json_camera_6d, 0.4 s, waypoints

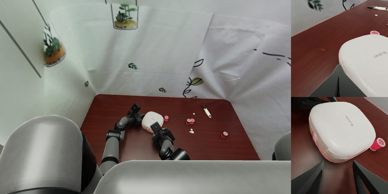R 72 201 736, -24 -18 96, 83 -54 11, 47. L -9 116 811, 75 -16 64, 59 59 -55, 0. Base. Camera 697, 0 -69 -72
{"right": {"position": [0.072, 0.201, 0.736], "rotation": [-0.501, -0.820, -0.276, 0.832, -0.544, 0.106], "gripper": 0.047}, "left": {"position": [-0.009, 0.116, 0.811], "rotation": [0.284, -0.792, -0.541, 0.591, 0.589, -0.551], "gripper": 0.000}, "base": [0.000, 0.000, 0.000]}

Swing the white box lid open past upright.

{"right": {"position": [0.066, 0.196, 0.737], "rotation": [-0.502, -0.822, -0.270, 0.834, -0.543, 0.101], "gripper": 0.048}, "left": {"position": [-0.010, 0.115, 0.811], "rotation": [0.284, -0.791, -0.541, 0.595, 0.588, -0.548], "gripper": 0.000}, "base": [0.000, 0.000, 0.001]}
